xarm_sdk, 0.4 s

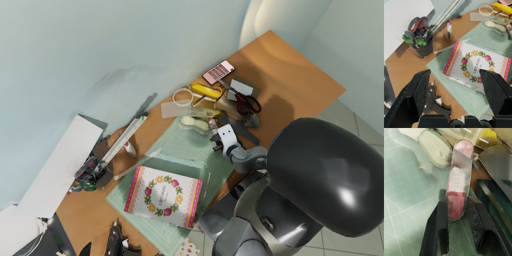R 239 -79 29, 72 -18 -68, -22 -98 2, 19. L 164 342 285, 68 -41 -61, -50 -87 2, 59. Camera 91 166 770, 31 -24 -92, -62 -78 0
right.set_servo_cartesian([239.2, -79.2, 29.2, 178.0, -47.5, -11.1])
right.set_gripper_position(195)
left.set_servo_cartesian([163.7, 341.6, 284.5, 177.8, -52.2, -28.0])
left.set_gripper_position(605)

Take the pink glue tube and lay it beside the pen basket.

right.set_servo_cartesian([240.3, -57.3, 103.1, 178.8, -47.8, 7.6])
right.set_gripper_position(0)
left.set_servo_cartesian([175.1, 301.8, 265.9, 182.5, -50.0, -43.2])
left.set_gripper_position(577)
